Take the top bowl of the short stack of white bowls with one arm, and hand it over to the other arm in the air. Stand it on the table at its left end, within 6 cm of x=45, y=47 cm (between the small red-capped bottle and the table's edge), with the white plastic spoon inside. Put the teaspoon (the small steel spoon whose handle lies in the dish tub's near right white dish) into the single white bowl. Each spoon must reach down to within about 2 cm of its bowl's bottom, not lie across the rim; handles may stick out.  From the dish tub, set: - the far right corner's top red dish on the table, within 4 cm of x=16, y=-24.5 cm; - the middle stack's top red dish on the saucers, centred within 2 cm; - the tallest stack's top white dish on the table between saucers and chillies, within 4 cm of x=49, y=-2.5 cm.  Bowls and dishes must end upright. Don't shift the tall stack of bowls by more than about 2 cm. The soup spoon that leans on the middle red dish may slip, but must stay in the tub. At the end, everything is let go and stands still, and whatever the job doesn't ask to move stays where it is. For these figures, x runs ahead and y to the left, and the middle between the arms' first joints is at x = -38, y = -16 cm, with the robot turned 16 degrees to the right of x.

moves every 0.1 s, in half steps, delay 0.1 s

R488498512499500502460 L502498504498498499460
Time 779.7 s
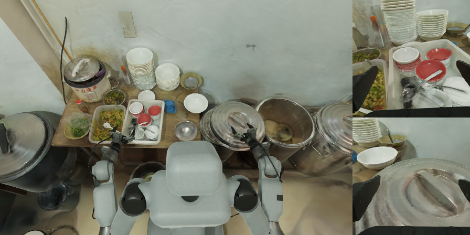C558 R591755396472531591596504528101e604762241 L426749397523522595597501476100e422764238

R479496523496502502460 L505498508497496498460
R460490539495502504460e547498542 L511492513496496495460e467486508
R447484549495500504460e560496560 L513490517494494494460e456480511
R445490544493498503460 L514496515493496496472
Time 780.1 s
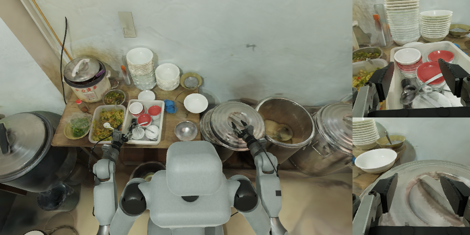C558 R587754402474534591597507525054e609763247 L425748399520524595598498480055e419764240

R447486545495500504472 L517490518494494494484
R446484551495502504488e553496582 L514486523492492493495e465498535
R439482554495500504500e576472591 L520482524492492493500e434470532
R458492535 L515492514494496499500
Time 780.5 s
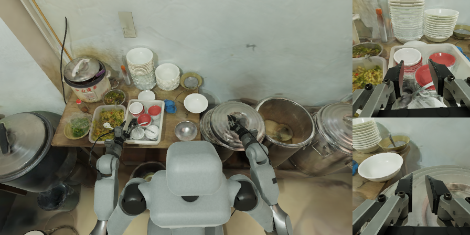C558 R577752412474537589597512523020e617764262 L427746403515528595599492487033e413763245

R460492534496500502500 L518494513495496497500
R456492546492504505500e534488591 L514492520492492493500e439466538
R445484553492502505500e540480608 L519486526491492495500e427458551
R464488537 L514490515494496499500
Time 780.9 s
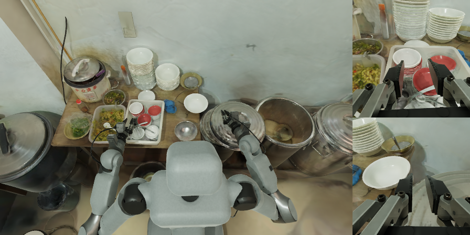C558 R568751420475541588597516520020e625761278 L429745406511533594599487493033e402757252

R463490538496500502500 L516490517496496495500
R455492547493502503500e503496591 L514492520492492493500e455474555
R445486556494502506500e500490605 L519484526492492493500e440456569
R466488538 L513490517494496499500
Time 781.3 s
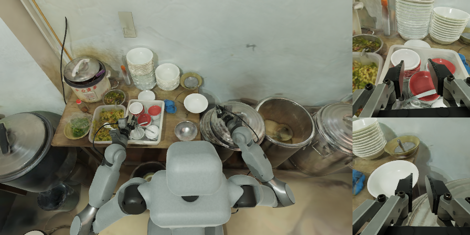C558 R560749428475544586596519518020e626760295 L431743410507537593598482500033e393753261

R466490538496500502500 L513490517493496496500
R456490546493502503500e479496585 L510490522492492493500e449444560
R445484556494502506500e476490598 L513484529492490493500e439418570
R464488539 L508494517494494499500
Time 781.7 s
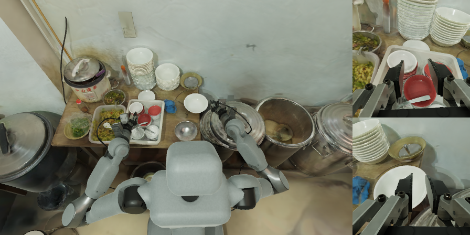C558 R551748437475547585596522516020e623760311 L433741414504542591597477506033e385745273

R464490539496502502500 L508492517495494497500
R458492547493504503500e474482578 L510494522492490493500e467436562
R443486555492502505500e473472587 L511486528492490493500e472440577
R469490540 L503490518494494499500
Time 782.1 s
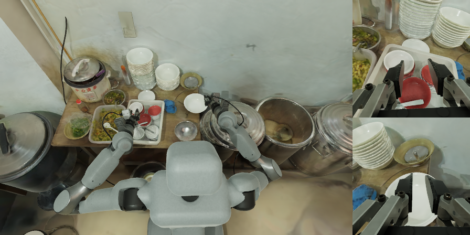C558 R543746445475550583596526514020e618758325 L435740418501546589596474513033e378735285

R464488539495502504500 L509488520493494496500
R460492546492504505500e473472563 L512490523492492493500
R446488554492502505500e473460572 L515484530494490491500e515510579
R471490541 L509490520494494494500e504486551
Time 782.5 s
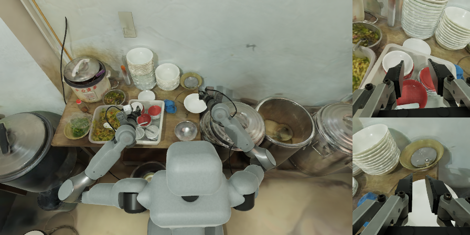C558 R534744454475553581595529511020e612754337 L436739421497551586593471520033e379736297

R467490539496502502500 L509488520495494497500
R460492546492504505500e470464554 L508490521491490495500
R446488554491502506500e466452564 L516486528492490490500e518490571
R471490541 L508488521494494494500e498466541
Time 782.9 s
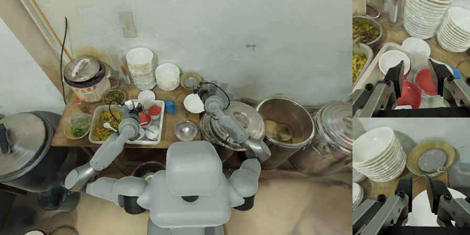C558 R526742462474555579594533508020e606749348 L439737425495556583591468528033e383736310

R469494540496504502500 L504490521495492497500
R461496549493504503500e468458546 L507492523491490495500
R450490556492504505500e462444554 L517490526491490492500e505454554
R475490541 L507488519494494494500e491442527
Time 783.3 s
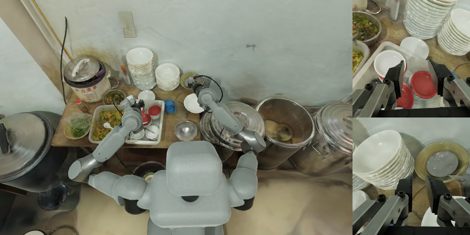C558 R518741471474558577593535505020e599742357 L441736429493561579587466535033e385732320

R473500540496502502500 L500488519495492497500
R468510553492502505500e463464534 L505490522492490493500
R463510562492504505500e456454539 L509488527491490495500
R484504542496504502500 L500490519495492497500e496436519
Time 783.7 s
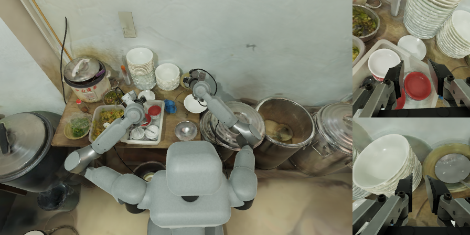C558 R511741480473560575592538502020e592735363 L443734433491565575583463541033e384721326

R486510534495502501500 L501494514497494498500
R487512537495502501500 L498496511497494498500
R483510536496502502500e479464520 L505496510495496497500e503470514
R490510532496502502500e488462516 L502496508e499464509
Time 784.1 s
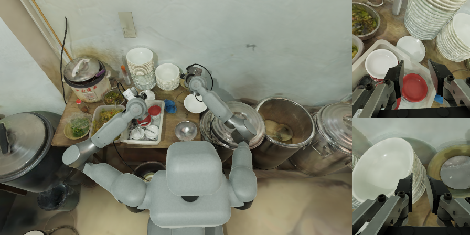C558 R507743487473562573592540499020e586730367 L444733435490568573581463546033e384713330

R498508527 L499494509498496499500
R496504519 L499498506
R493504515497502501500 L501500505e497470501
R493504515e495474509 L500500504497498498500e495462497
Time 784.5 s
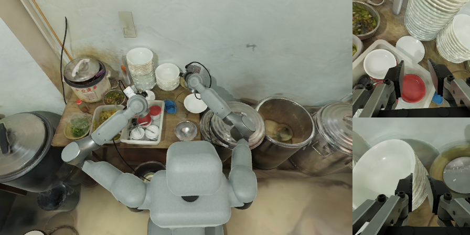C558 R506745492473563573591541498020e584726370 L444732437489569572580462548033e385709332

R493502515e498470508 L495498504
R500502516 L497496505
R500504516499502502500 L500500504498498499500
R495502509 Le498466496
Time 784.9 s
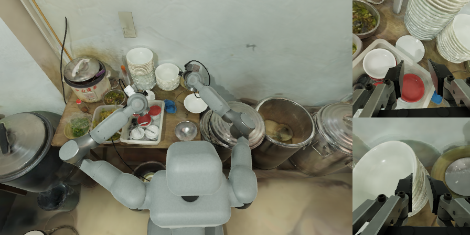C558 R504746494474564572591541497020e583722371 L444731438489570571579463549033e384704332

R498498503e502484504 Le496466495
R499496502e505484503 L493498500
R505496503
R503498502
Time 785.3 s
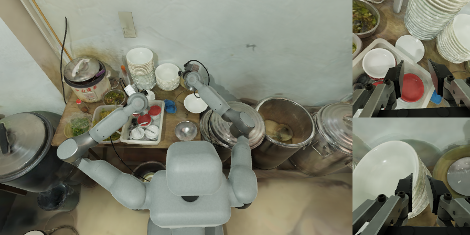C558 R503746495473564572591542496020e582720371 L444731438489570570578463549033e384700331

hold
hold
hold
R496508514
R490518524
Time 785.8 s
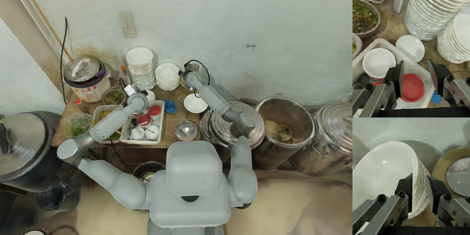C558 R504746496473564572591542496020e582720372 L444732438489570570578463550033e384700331

R490524524
R494516513498500499500
R497510512e490480505
R494508513e489476507
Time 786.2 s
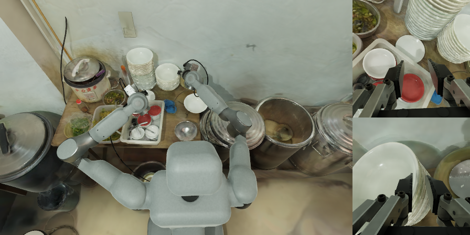C558 R502749499473564572591542496020e578719373 L444731438489570570578463550033e384700331

R496510514498500499500
R495512511
R494510510
R494510510
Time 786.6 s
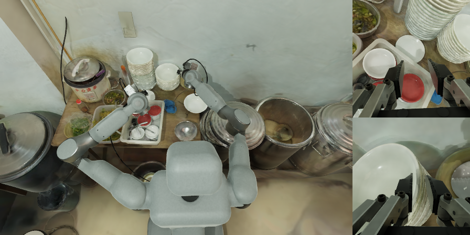C558 R502751502473565571590543496020e576716373 L444732438489570570578463550033e384700331

R495508509
R498506503498500499481e493486503
R497504501498500499481e499486502
R499498502501500498489
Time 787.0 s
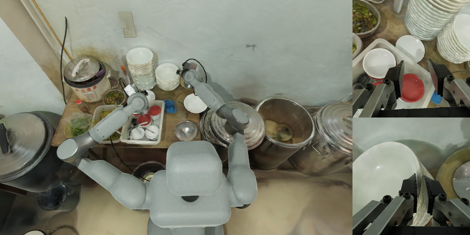C558 R501752503473565571590543495010e574715374 L444732438489570570578463550033e384700331

R500500500501500498494
R498500499500500500494
R498502499500500500494
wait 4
R500492500
R501482498
R505460496
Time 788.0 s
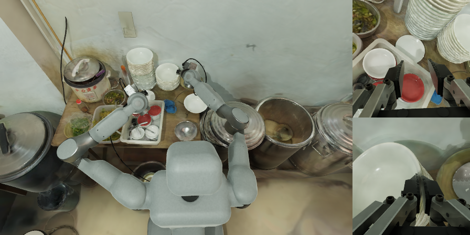C558 R501752503474565571591542495008e574714374 L444732438489570570578463550033e384700331

R507438492
R513424478502498501494
R516424463504496500494
R505444445504492500494
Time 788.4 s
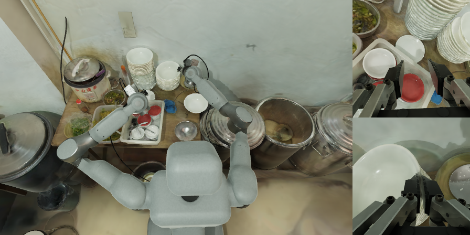C558 R504742500474566571591541495008e579711374 L444732438489570570578463550033e384700331

R490464431502490501494e560496485
R484478434502490501494e550496486
R476488439503490499494
R465490439502490501494
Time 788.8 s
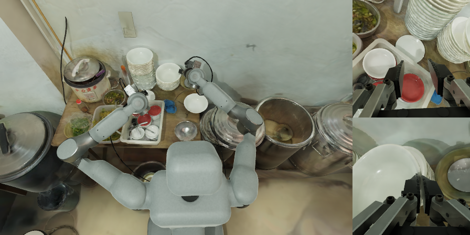C558 R504736488470565570591542500008e589711371 L444732438489570570578463550033e384700331

R453496434499490502494
R469496458500494500494
R469494462502494501494
R464496455502494501494
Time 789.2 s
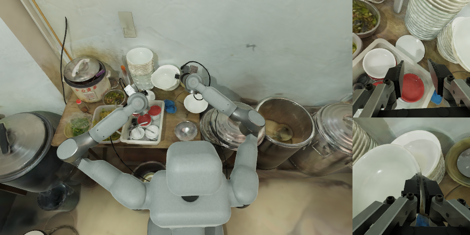C558 R497736477466565568591541505008e592712370 L444732438489570570578463550033e384700331

R449498441500490500494
R460496457499492502494
R465496462501494503494
R469498462502496501494
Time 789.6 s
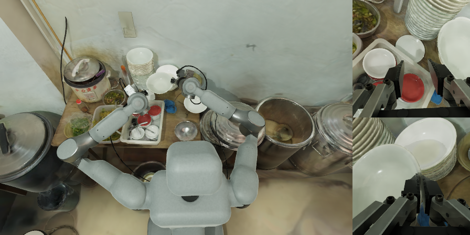C558 R489736468463565566590542510008e592713370 L444732438489570570578463550033e384700331

R467498461502494501494
R474498470e491516499
R478500478500496500494e490516501
R481496481
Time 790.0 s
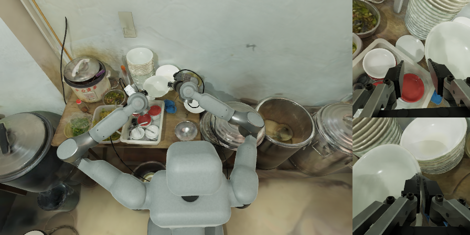C558 R484736462461565566590542512008e592715370 L444732438489570570578463550033e384700331

R487494487
R488494488499498502494
R487496487
R488496488502498501494
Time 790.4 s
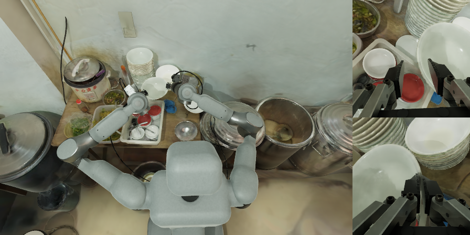C558 R482736459460565565590542513008e591716370 L444732438489570570578463550033e384700331

R487496487
R489496491
R493498496
hold
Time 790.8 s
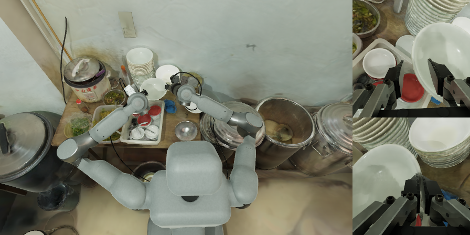C558 R480736457460565565590542514008e590716370 L444732438489570570578463550033e384700331

hold
hold
L500516512503500499500
L499530521505500499500
L498540520504500498500
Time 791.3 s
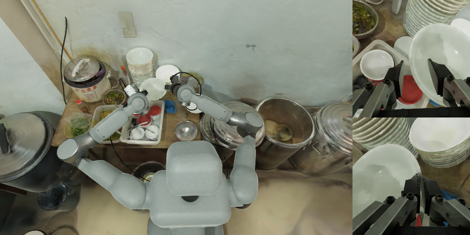C558 R480736457459564565590542514008e590716370 L445732440489569572578461549033e384700331

L498526511e497490493
L497518510503498499500e496484495
L495512511
L499518509
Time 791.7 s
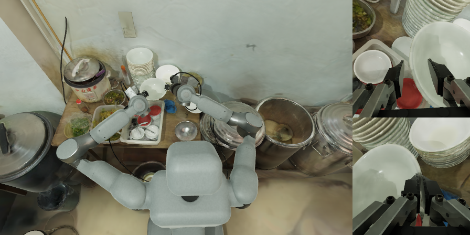C558 R480736457459564565590542514008e590716370 L444737442490567573577459548033e383700330

L499516509503500499500
L502516508
L499518506
L500514507502502501500e499490497
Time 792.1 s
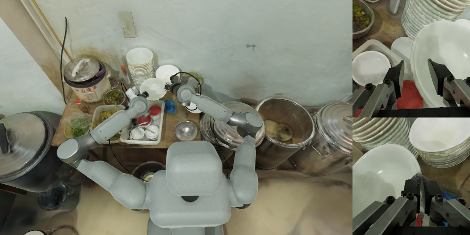C558 R480736457459564565590542514008e590716370 L444740444490566574577458548033e383701330

L500512507e498486496
L499506502500500500468
L500502500500500500468
L500498500500500500478
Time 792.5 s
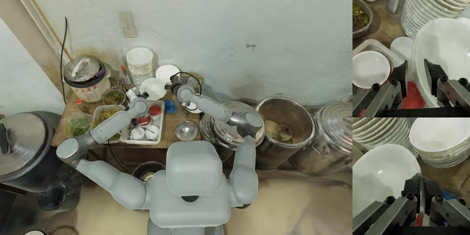C558 R480736457459564565590542514008e590716370 L444742445491566575578458547016e383700330

L500498500500500500491
L500500500500500500491
L500500500500500500491
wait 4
R500500500500498500516
R501500498500498500516
R503500499500500500513
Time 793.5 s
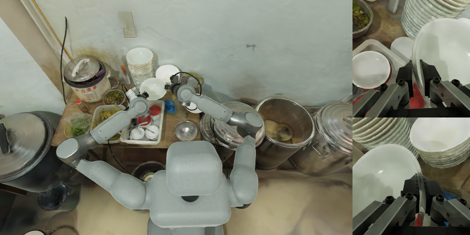C558 R479736457459564565589542515014e590716370 L444742445491566575577458547010e383700330

R503500502
R508492491
R513482482
R518472459501496498500 L486500496500498500492
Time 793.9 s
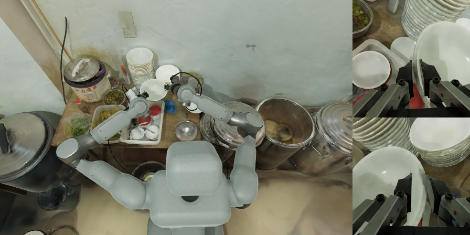C558 R480735455459565564590542515022e591716370 L444742445491566575577458547009e383700330

R523468444502494497500 L472500492500496500492
R513476459502494497500 L476500493
R505494456501490494500 L465502488500494500492e487490476
R506508443501484491500 L445504483500490500492e482492464
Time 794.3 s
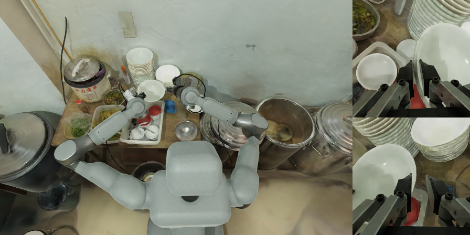C558 R484731447458565563590540518022e597715368 L439742444488566574576458549009e381700326

R507510441502484489500 L435502484500490500492
R503516441502482489500 L438500483500490500492
R502522438503480488500 L434502481500490500492
R503524437503480488500 L431502479500490500492
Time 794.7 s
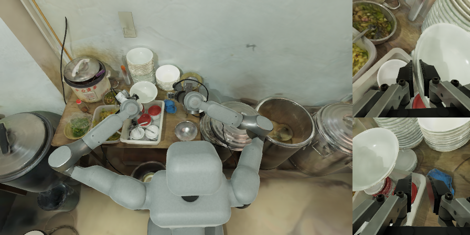C558 R485733436456567559590534529022e602714366 L426743441483566573572458555009e378699319

R501518456500488493500 L455502485500494500492
R500518458500486493500 L457502486498492499492
R503522448502482489500e526482488 L445504483498492499492
R503526437502480489500e530478485 L425504480500488500492
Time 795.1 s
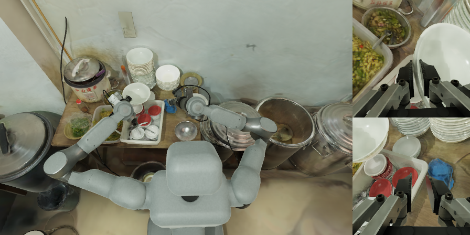C558 R486736426454570555588528539022e606714363 L415744437479567572569458559009e375699313

R503514457502488492500 L449502488500492500492
R502514459502488492500 L453502488500492500492
R503518448502484489500 L442502484500490500492
R505522438503480488500e523470488 L425504480499488502492
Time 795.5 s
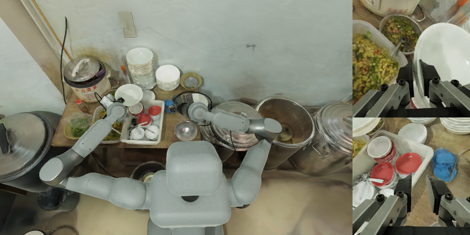C558 R486740416453572551585522548022e610711361 L404744434474567570565458564009e373700306

R502514459502486492500e519464493 L451502489499492502492
R501516463501486491500 L452502487498492499492
R499522455502484489500 L439504484498492499492
R497524447503480488500 L421502480500488500492
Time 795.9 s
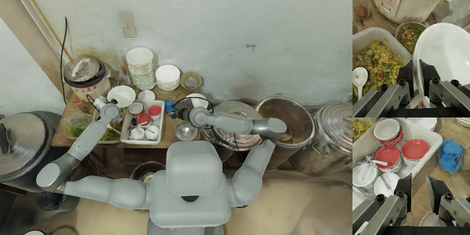C558 R486743407452574546580516558022e613706360 L392745431470568567561459568009e372700301

R497516463501486491500e507462497 L449500488500492500492
R487520478501488491500e497454505 L452502487500492500492
R481526486503484490500 L441504485500490500492
R472536481503480488500 L424504479500488500492
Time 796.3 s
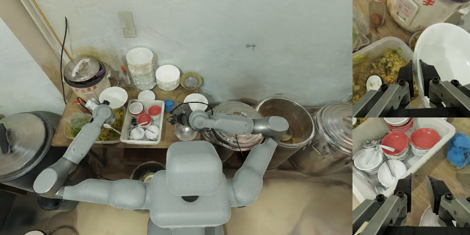C558 R484747400452577542574510566022e613701360 L381746428466568565556459572009e372700295

R483526490501488491500e484464511 L450502486500492500492
R475528492500488493500e476454513 L450502486500492500492
R470530503502486489500 L439504484497490501492
R462540498501482487500 L422504478497486501492
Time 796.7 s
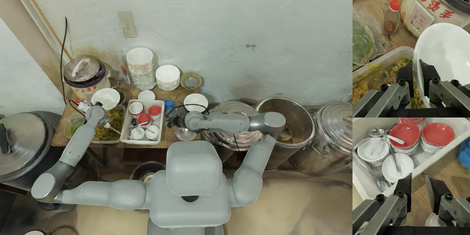C558 R479753398452579538567505574022e609696363 L369746425462568563552459575009e371700291

R476526502501488491500 L448502485500492500492
R475528499500488493500e466456514 L450502486500492500492
R466536498502486489500e455446517 L439504484500490500492
R464540502504482486500 L424504479500488500492
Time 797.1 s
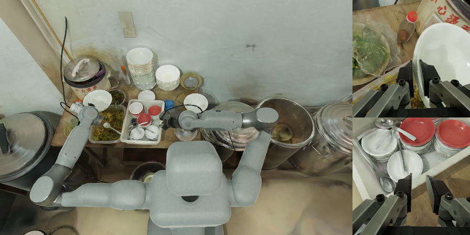C558 R472759397453582533558501581022e601693366 L358747421458569560546460579009e371700287

R476526502502488492500 L447504484499492502492
R479526504501492494500e463464508 L449504488497492501492
R471534498501488491500e449454511 L440504487498490499492
R467536504503484488500 L424504482500488500492
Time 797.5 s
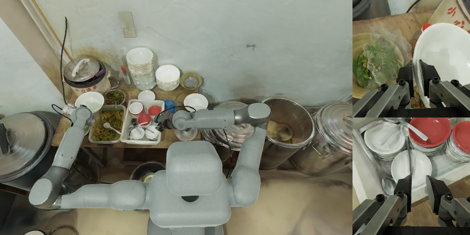C558 R465765396455584529550497586022e593687369 L346748418454569556541461582009e371700285

R483522508502490492500 L450502486500492500492
R489520507500496496500e467464501 L449506492498490499492
R488524504500496496500e462456501 L438508498498488499492
R486526508501496494500 L422508497500486500492
